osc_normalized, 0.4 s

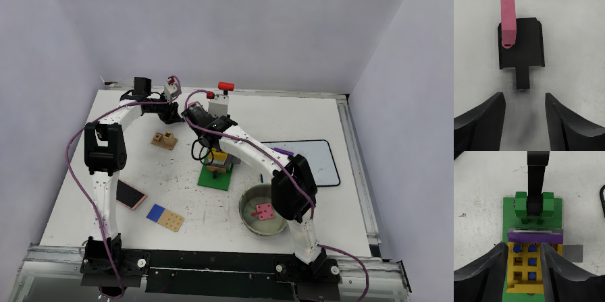R 405 -3 162, 75 -11 -65, -15 -99 -1, 31. L 582 174 52, 42 -71 -56, -86 -52 1, 40. Camera -152 -48 935, 54 1 -84, 3 -100 1

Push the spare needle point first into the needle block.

[-0.002, 0.000, 0.004, 0.000, 0.000, 0.000, 0.30, 0.000, 0.000, 0.000, 0.000, 0.000, 0.000, 0.13]
